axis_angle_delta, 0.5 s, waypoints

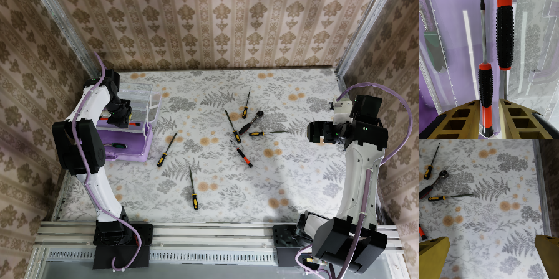R 281 -370 226, 57 -1 -82, 0 -100 1, 93. L 409 338 95, 12 -1 -99, 99 -10 12, 17. Camera -150 -38 954, 48 5 -87, 2 -100 -5

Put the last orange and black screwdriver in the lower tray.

right position: 0.0 0.0 0.0; rotation: -0.57 0.63 0.53 0.1; gripper: 9.3
left position: -1.0 -1.0 8.4; rotation: 0.08 -0.84 -0.54 2.6; gripper: 1.7
